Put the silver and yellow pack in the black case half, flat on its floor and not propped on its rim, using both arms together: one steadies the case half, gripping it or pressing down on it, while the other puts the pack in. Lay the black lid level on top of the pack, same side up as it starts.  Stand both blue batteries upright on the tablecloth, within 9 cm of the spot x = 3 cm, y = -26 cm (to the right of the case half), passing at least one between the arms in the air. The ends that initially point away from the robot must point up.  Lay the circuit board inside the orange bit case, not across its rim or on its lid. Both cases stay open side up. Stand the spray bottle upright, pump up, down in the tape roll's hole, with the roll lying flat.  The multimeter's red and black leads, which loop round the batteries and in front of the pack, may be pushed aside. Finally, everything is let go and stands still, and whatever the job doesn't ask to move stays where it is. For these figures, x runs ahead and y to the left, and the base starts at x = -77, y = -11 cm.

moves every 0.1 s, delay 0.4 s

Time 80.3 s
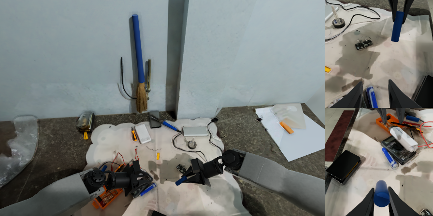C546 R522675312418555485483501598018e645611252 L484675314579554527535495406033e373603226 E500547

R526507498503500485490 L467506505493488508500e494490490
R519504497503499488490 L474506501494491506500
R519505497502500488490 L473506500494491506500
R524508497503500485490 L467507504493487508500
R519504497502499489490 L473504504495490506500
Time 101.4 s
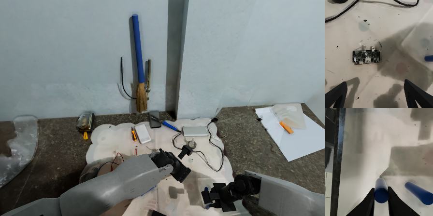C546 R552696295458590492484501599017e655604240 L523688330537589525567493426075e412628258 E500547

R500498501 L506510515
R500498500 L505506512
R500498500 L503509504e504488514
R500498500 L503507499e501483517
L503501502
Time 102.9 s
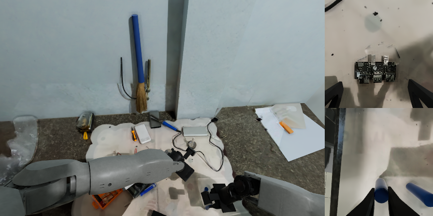C546 R551697295458590492483501599017e655604240 L526704338523594524570501429083e421615281 E500547

L501498501
L501498501
L500498500
hold
hold
hold
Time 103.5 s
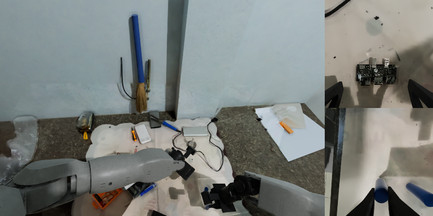C546 R551697295458590493483500599017e655605240 L527704338523594524570501429083e421615282 E500547

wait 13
R500500500
R500502500
R500505500
R499506500
R499506500
R499506499
R499506498
R499506498
R500500500
hold
hold
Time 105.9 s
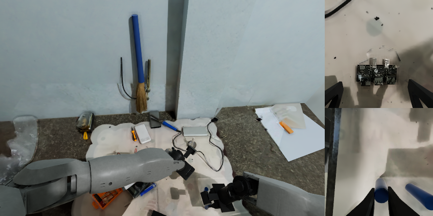C546 R551699296458590493483500599017e654606240 L527704338523594524570501429083e421615282 E500547

hold
L501501500
L501502501
L502504502
L504506501
L505505501
L505506499
L504507499
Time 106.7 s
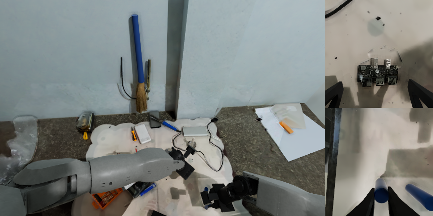C546 R551699296458590493483500599017e654606240 L526705339523594525571501429083e421615282 E500547

L503506499
L503505499
L503505498
L502506498
L502506498
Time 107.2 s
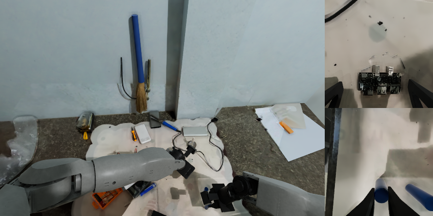C546 R551699296458590493483500599017e654606240 L528707341523594525571502429083e424615283 E500547

L501506497
L502507496
L502507496
L502507497
L502506497
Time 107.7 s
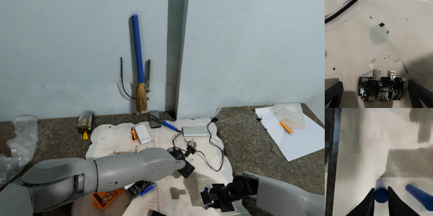C546 R551699296458590493483500599017e654606240 L528709342523594526571502429083e425616283 E500547

L501506497
L501506497
L501507496e503506494
L500500500
L500500500
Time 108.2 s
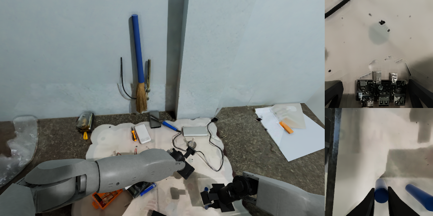C546 R551699296458590493483500599017e654606241 L528711342523594526571502429083e426617283 E500547

L500499500
hold
R500500500500500500521 L500500498500500500467
R500500500500500500521 L500500498500500500467
R501500499500500500516 L500500498500500500480
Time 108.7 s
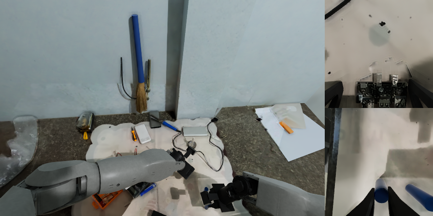C546 R551699296458590493483500599017e654606241 L528712342524594526571501429083e426618282 E500547

R500497500 L500499499500500500488
R500497500 L500499499500500500488
R500497500 L500499499500500500488
R500498500
R500493500 L500493499
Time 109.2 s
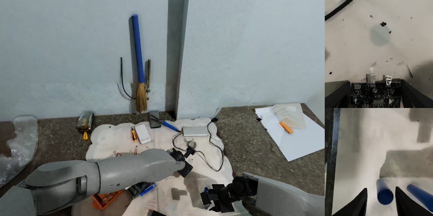C546 R551700296458590493483500599037e654606241 L528712342523594526571502429063e426618282 E500547

R500488500 L500486499
R503476501 L495473497500503500490
R507468501 L489461498500505500490
R515461503 L473454496501509501490
R519458504 L462450495501513500490
R516466502 L457463494501515501490
R513476501 L455478495502515502490
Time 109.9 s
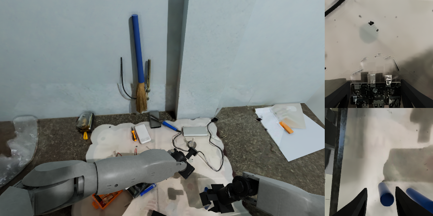C546 R550693294456590492482500598037e656603240 L529705338525594523567500426063e421614282 E500547

R507486501 L468488499502510501490
R503493500 L472490497501511500490
R499496499 L469493493500515500490e475482490
R500497500 L474494495501512501490e480491487
R500497500 L469494502502509500490
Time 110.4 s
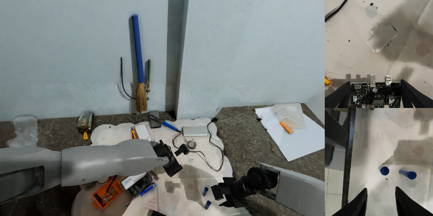C546 R558680296458590493483499599037e662594238 L512690334529594518548502412063e404599283 E500547

R500498500 L466500490500513500490
R500498500 L470500491500512501490e480492485
R500498500 L468493500501511501490e479495481
R500498501 L467494498502513499490
R500498500 L468504485498512500490
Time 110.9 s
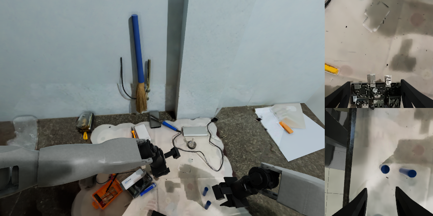C546 R557679296457590493483500599037e662593237 L500690327533594508524500403063e394592279 E500547

L466499493500511501490e482493481
L466496495501514500490e482497478
L472496497502511499490
L466503487499511501490
L465501487499515501490e484496479
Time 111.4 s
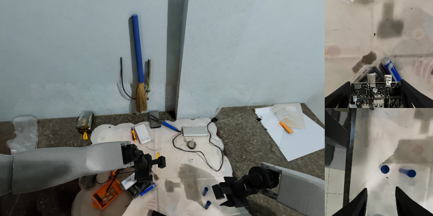C546 R557679296457590493483500599037e662593237 L485690323533594500501500400063e385588272 E500547

L471497493500512500490e487502478
L469496498502511500490
L464504483499514501490
L469503487499512501490e489500480
L468498494500511500490e489502477
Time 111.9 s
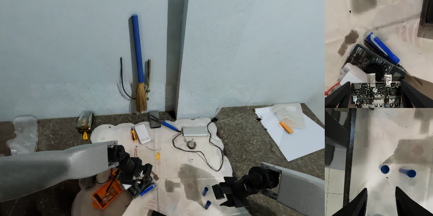C546 R557679296457590493483500599037e662593237 L472688322534594495477503403063e378586264 E500547

L466498494501514499490
L468503485498512501490
L465504486498512502490
L465499491500515500490e491497482
L471498494501511500490e493500483
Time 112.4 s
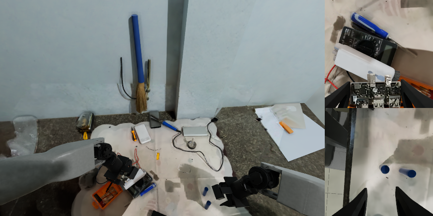C546 R557679296457590493483500599037e662593237 L458687317532594487453504412063e374586255 E500547

L472506492501510500490
L471516484498512501490
L480512490498508501490
L491510499
L497513501
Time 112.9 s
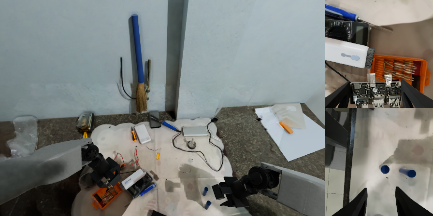C546 R557679296457590493483500599037e662593237 L444689312527594481435504424063e370585250 E500547

L499514500e504511498
L501513499e504511497
L502512494
L500511495
L500507500
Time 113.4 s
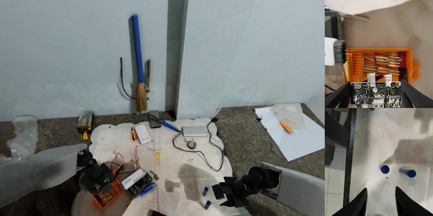C546 R557679296457590493483500599037e662593237 L437696310524595478431501428063e370586248 E500547

L501506501
L502506501
L502506500
L502504499
L502501499
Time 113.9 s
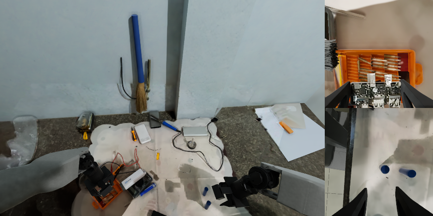C546 R557679296457590493483500599037e662593237 L437701309524594477431501428063e372590248 E500547

hold
hold
hold
hold
hold
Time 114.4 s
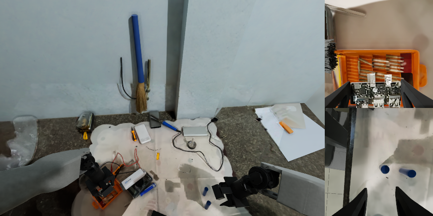C546 R557679296457590493483500599037e662593237 L437703309525594478430501428063e372591248 E500547

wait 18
L500499498
L501499496
L501499494
L501500492
L501500492500499500490
L500501492
L498501492
L498501493
L498503494
L498504495
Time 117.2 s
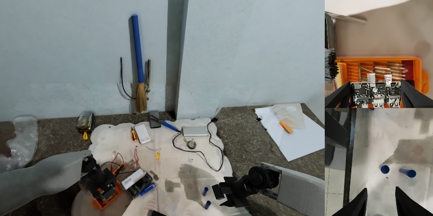C546 R557679296457590493483500599037e662593237 L440704307525594478430502429063e372591248 E500547

L498503496
L499504497
L499505499
L498507499
L499508499
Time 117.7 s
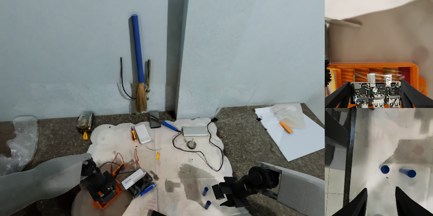C546 R557679296457590493483500599037e662593237 L440705304525594478430502429063e372591247 E500547

L500507499
L501507499
L500500500
hold
hold
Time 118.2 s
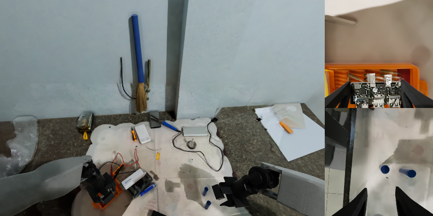C546 R557679296457590493483500599037e662593237 L439708304525594478430501428063e373592247 E500547

hold
L500500500500500500514
L500500500500500500510
L500500500500500500507
L499499498
L499499498
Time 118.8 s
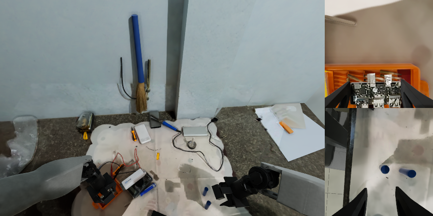C546 R557679296457590493483500599037e662593237 L439709304525594477430502428065e373593247 E500547

hold
L500493500
L500489500
L498478502
L496469504
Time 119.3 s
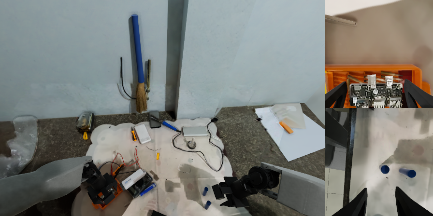C546 R557679296457590493483500599037e662593237 L439709304525594478430502428073e373592247 E500547

L490458510
L487451516
L489458514
L491468510
L495483505
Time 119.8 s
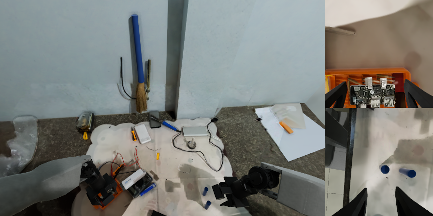C546 R557679296457590493483500599037e662593237 L439701302525594475430500429073e371589245 E500547

L499492501
L499497500
L499497500
L499497500
L499497500
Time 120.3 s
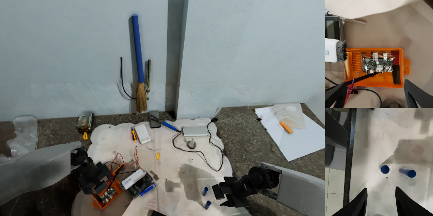C546 R557679296457590493483500599037e662593237 L436688308525594478430502428073e367583244 E500547

L499497500
L499497500
L500497500
L500498500
hold
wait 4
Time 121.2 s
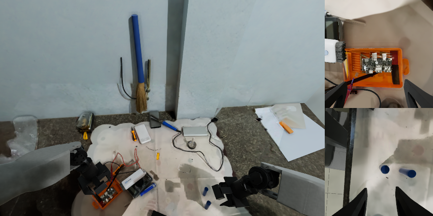C546 R557679296457590493483500599037e662593237 L435688307525594478430502428073e367583243 E500547

hold
hold
hold
hold
hold
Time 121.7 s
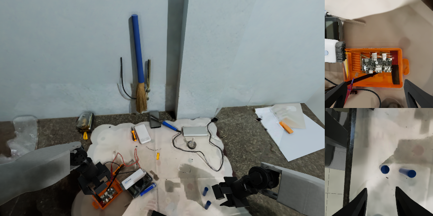C546 R557679296457590493483500599037e662593237 L435688307525594478430502428073e367583243 E500547

hold
hold
L501498500
hold
hold
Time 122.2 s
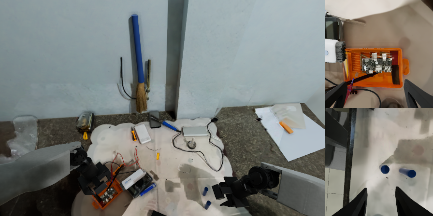C546 R557679296457590493483500599037e662593237 L435688307525594478430502428073e367583243 E500547

done
